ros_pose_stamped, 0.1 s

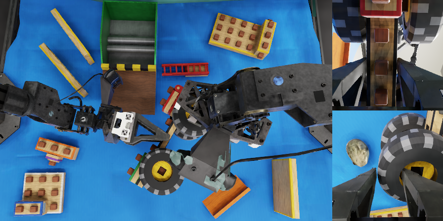R -46 -83 193, 1 4 -100, 44 90 5, 24. L -70 11 134, -16 -99 -5, -1 -5 100, 31. Camera -134 11 681, 21 -2 -98, 1 -100 2
right_pose: {position: {x: -0.0462, y: -0.0835, z: 0.1925}, orientation: {x: 0.224, y: 0.974, z: 0.023, w: 0.001}}
right_gripper: {position: 0.0243}
left_pose: {position: {x: -0.0697, y: 0.0109, z: 0.1335}, orientation: {x: 0.721, y: -0.060, z: -0.055, w: 0.688}}
left_gripper: {position: 0.0310}

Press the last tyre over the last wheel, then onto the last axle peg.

right_pose: {position: {x: -0.0472, y: -0.0820, z: 0.1854}, orientation: {x: 0.228, y: 0.973, z: 0.016, w: 0.006}}
right_gripper: {position: 0.0117}
left_pose: {position: {x: -0.0705, y: 0.0098, z: 0.1512}, orientation: {x: 0.704, y: -0.061, z: -0.059, w: 0.705}}
left_gripper: {position: 0.0174}
